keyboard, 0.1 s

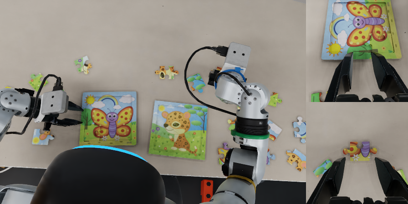R 190 636 281, 17 83 54, 95 0 -30, 49. L -192 645 174, 74 67 0, 1 -1 -100, 29. Camera 672, 0 95 31, 100 0 0

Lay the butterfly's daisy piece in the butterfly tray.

R> f6 w1
